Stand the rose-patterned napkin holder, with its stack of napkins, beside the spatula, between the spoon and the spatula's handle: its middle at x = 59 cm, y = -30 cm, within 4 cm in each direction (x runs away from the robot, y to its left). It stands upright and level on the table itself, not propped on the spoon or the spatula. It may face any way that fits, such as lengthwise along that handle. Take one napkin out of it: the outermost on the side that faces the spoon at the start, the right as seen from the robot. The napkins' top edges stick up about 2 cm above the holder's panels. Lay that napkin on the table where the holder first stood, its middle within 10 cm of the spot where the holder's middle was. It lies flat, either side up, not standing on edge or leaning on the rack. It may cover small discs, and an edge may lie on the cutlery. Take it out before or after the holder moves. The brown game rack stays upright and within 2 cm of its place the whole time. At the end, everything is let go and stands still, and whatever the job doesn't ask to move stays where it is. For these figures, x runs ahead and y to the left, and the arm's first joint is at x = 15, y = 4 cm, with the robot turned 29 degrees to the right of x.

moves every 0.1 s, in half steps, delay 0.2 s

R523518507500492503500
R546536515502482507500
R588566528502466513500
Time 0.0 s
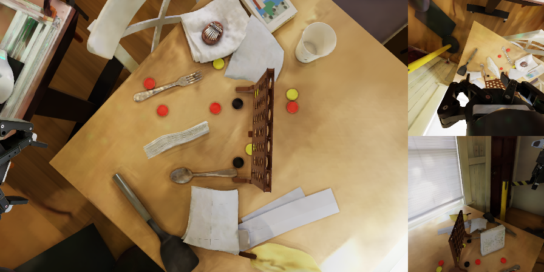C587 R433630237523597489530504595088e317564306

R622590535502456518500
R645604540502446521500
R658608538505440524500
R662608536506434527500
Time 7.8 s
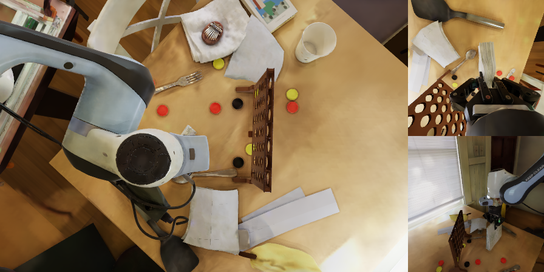C587 R481691243501600501419500559021e385565280

R479476451497444503490
R479474451497444503490
R479474451497442503490
R481474453497442503490
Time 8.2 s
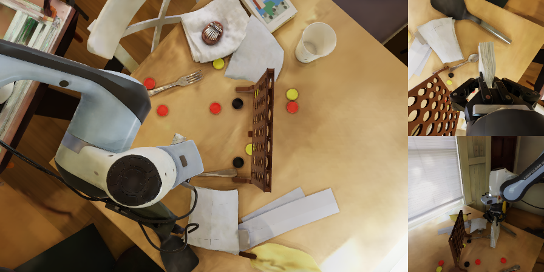C587 R478691236501600501406501534021e384565278

R481474453497442503490
R482474451497444503490
R482474451497444503490
R483474450497444503490
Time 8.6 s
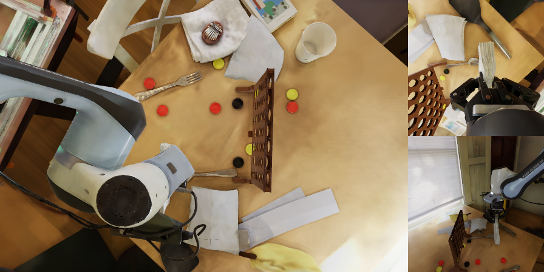C587 R475691229502600501400501506021e383565276

R485474451497442503490
R488476457496442504490
R492478461496444504490
R494490462497452503490
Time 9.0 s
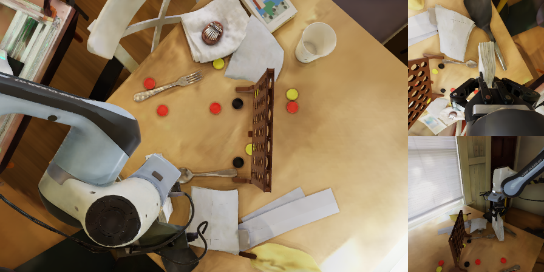C587 R472691223502600501402502478021e383565274

R497500462497462503490
R498502466497474503490
R503510473497482503490
R510514480497488503490
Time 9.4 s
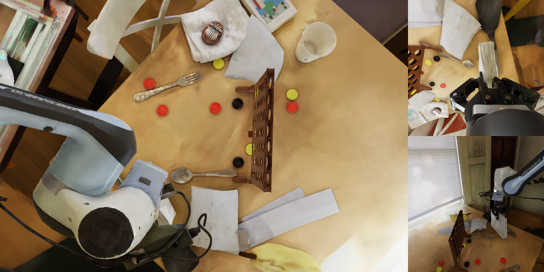C587 R469692219501600501409501459021e382565273

R515514484496492502490
R516512482496492502490
R516510482496494502490
R515508481497494500490
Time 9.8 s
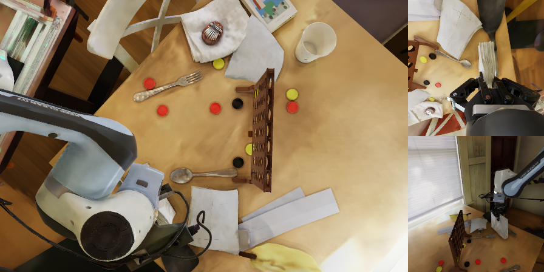C587 R469696219500600502411501455021e384566271

R515508481497494500490
R515504481497496500490
R513502482
R513502482
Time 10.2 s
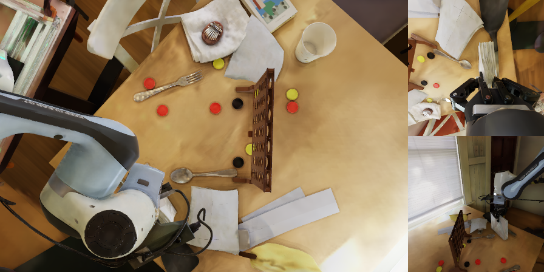C587 R469698219500600502412501453021e385567270

R513502482
R513502482
R513502482
R513502485
R512500487
R508500491
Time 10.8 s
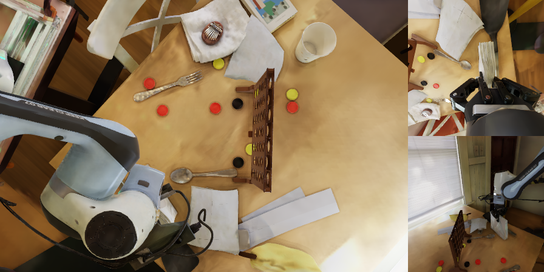C587 R469698218500600501412501452021e385568270

R503500497
hold
R496500502
R496500502499500501528
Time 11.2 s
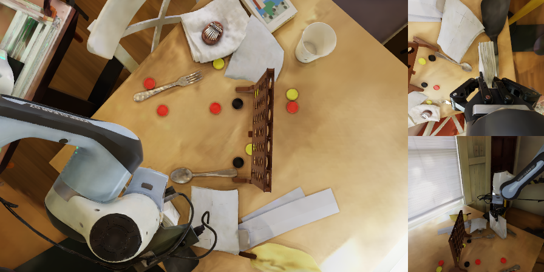C587 R471698216500600500412501452021e386568269

R496500502499500501528
R494498503499500501528
R497494503500502500519
R499468504500502500509
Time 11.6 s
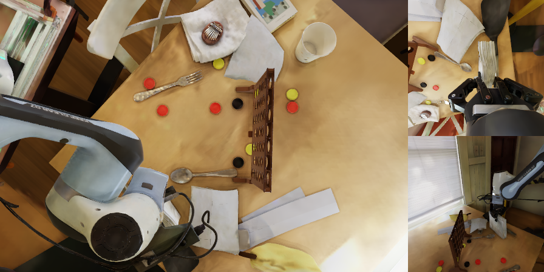C587 R470699216500600500413500451039e386568269

R500446503
R499420504
R495398506
R495404509500496500500
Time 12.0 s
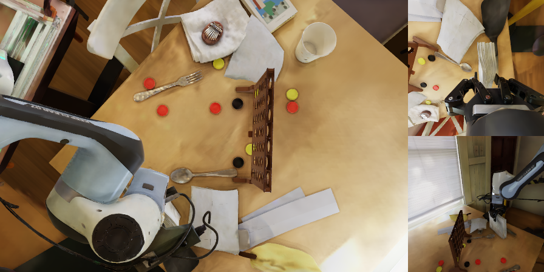C587 R471696215500600500413500451049e385568270

R496416513500490500500
R498444517500490500480
R498466517503492500480
R498480514503496500473
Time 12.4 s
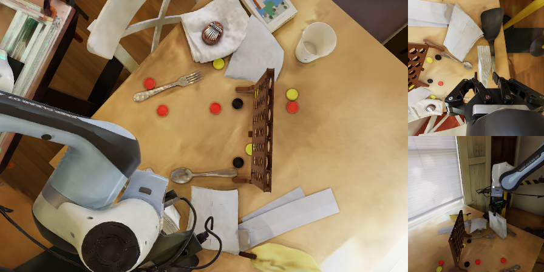C587 R472684216500600499414500450046e382565272

R496486510503496500483
R496486510503496500492
R496486510
R496486510
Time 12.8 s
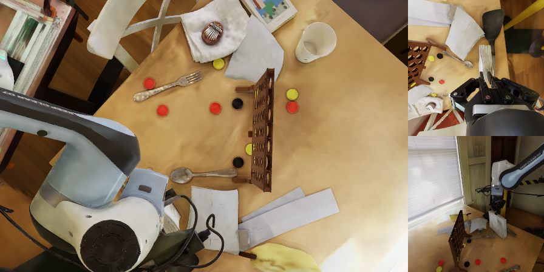C587 R473684216500600499414500449018e381565273

R496486510
R496486507
R496488507
R497492506
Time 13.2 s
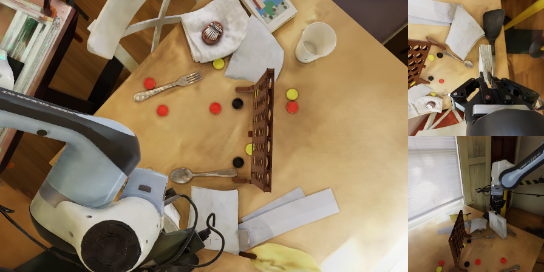C587 R472683216499600500415499448018e381565273

R497496506
R499500507
R499504504
R497504503
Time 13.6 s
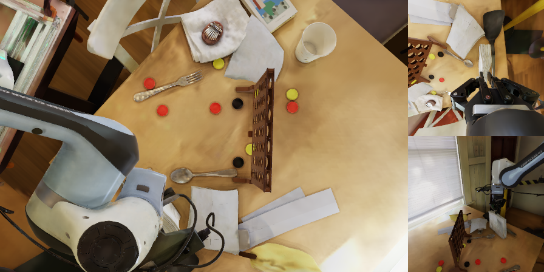C587 R472681217500600500415500447018e380564273

R497504503
R497504503
hold
hold
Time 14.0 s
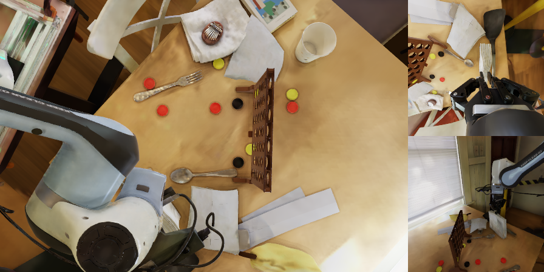C587 R472682217500600501415500447018e380564273

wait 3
R501506499
R501512499
R501516499
R503520497
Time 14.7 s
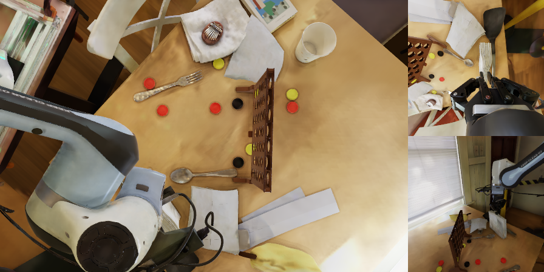C587 R472682218499600501415500447018e380564273

R507524495
R508526494
R510530492
R510532492
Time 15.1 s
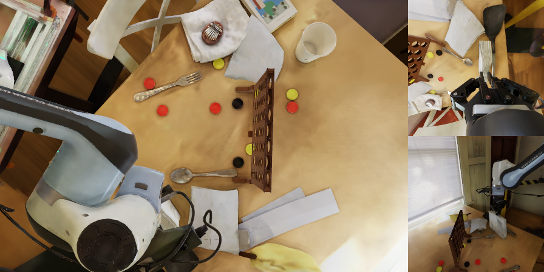C587 R471684218499600501415500447018e381564273

R511532491
R511530491
R511528491
R511522491499500499482
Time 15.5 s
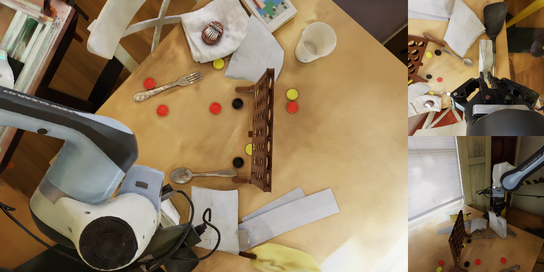C587 R471687218499600501415500447018e381565273

R511518491499500499482
R511516491499500499485
R511516491499500499495
R511516491
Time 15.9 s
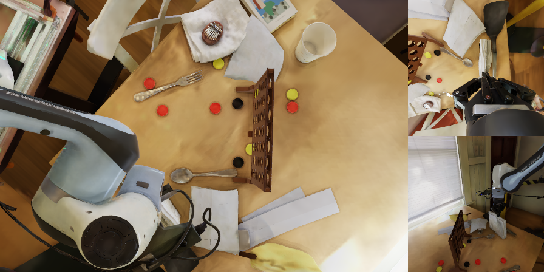C587 R471688218499600501415500447002e382565272

R511516491
R510516492
R510516492
R510516492
R510516492
R508516491
R508516491e506508484
R508516491
R507516490
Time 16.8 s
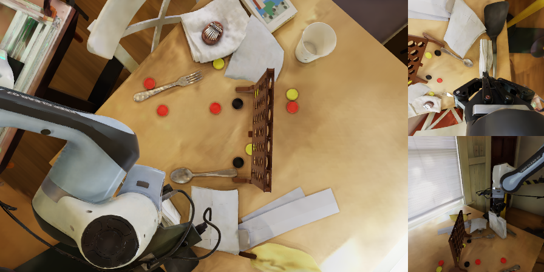C587 R471688218500600501415500447002e382565272

R504516490
R504516490
R504516490
R504516490
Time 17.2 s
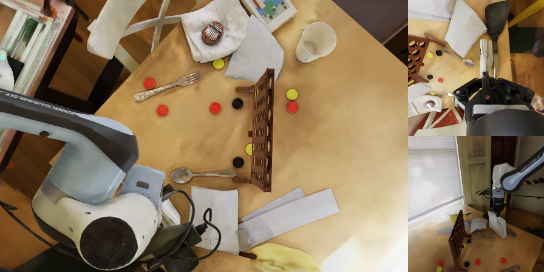C587 R472688219501600502415502447002e381565272

R502516489
R502500489
R502486489
R502454489
R502420489
R500382492
R496354496
R493338499
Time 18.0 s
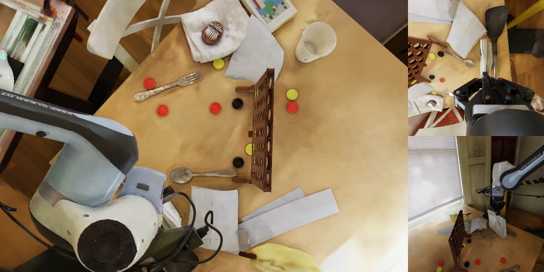C587 R473682217502600501415502448002e379564273

R493336502
R493338502
R493342502
R493390502
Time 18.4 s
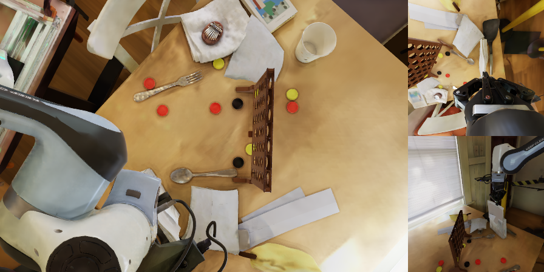C587 R473659217501600500415501447002e374561277

R494434500
R494472503
R494492503
R496494502
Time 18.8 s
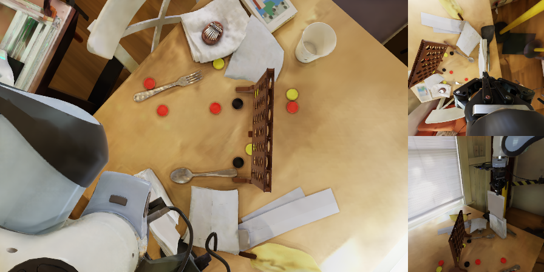C587 R473646217502600499415501447002e370560280

R496494502
R499492499
R501492499
R503496497
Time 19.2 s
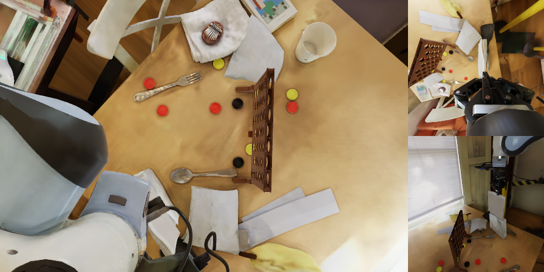C587 R472646218500600500415500447002e371560280

hold
hold
hold
hold
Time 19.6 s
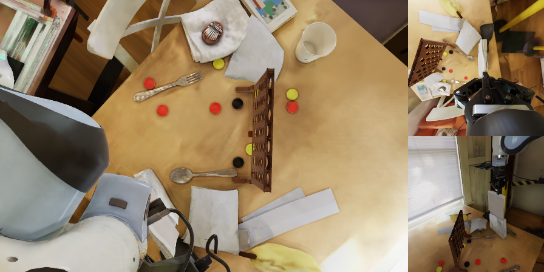C587 R472645217500600501415500448002e371560279

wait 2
R518502513500514497499
R535506527500526497499
R566514546501546493499
R592520559500562492499
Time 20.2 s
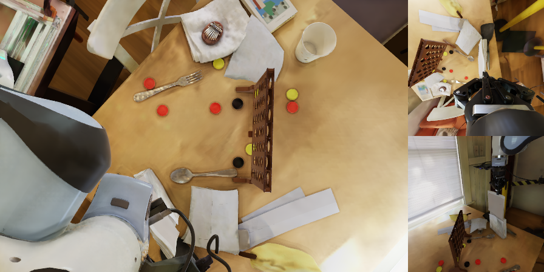C587 R473645218500600501413501450002e372560279

R608534566499572489499
R614544565498578487499
R609562561498580485499
R603574556496580483499
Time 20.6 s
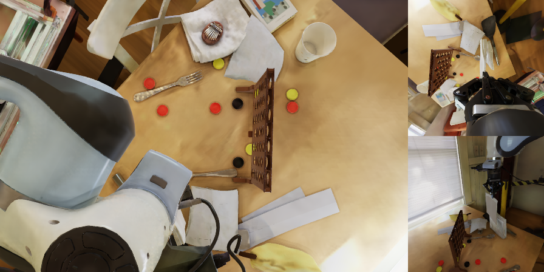C587 R486649228504600502402504479002e376562279

R592592548495580482499
R581608544492580482499
R567618539489578482499
R556620537488578481499
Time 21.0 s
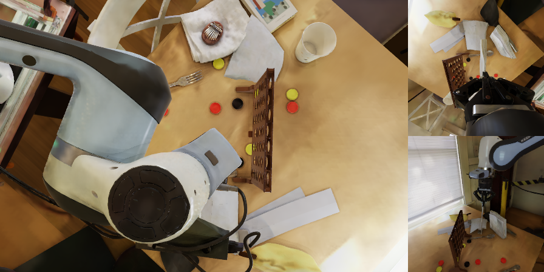C587 R501660237512599500402512519002e384565278

R541612535486558482499
R527600533486538482499
R500586538487522485499
R475576542487512485499
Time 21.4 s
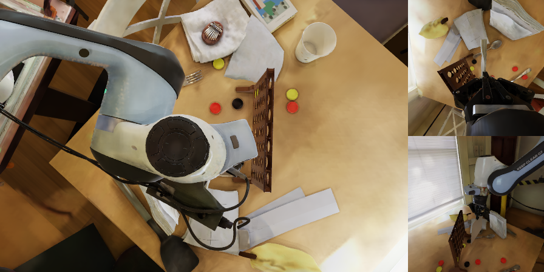C587 R509678244518598492414519547002e391568277

R444564549488506489499
R421554555491504492499
R401552559493502493499
R388552561493502493499
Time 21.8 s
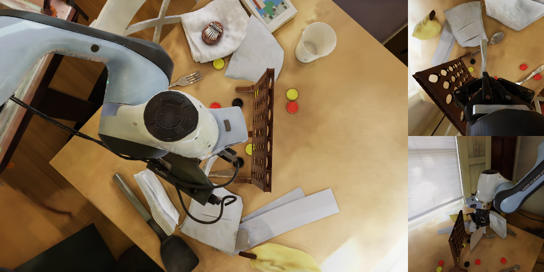C587 R506690250521597489417524550001e393569279

R384560562494502495499
R386568564495502493499
R394578563495500493499
R402586560498500493499
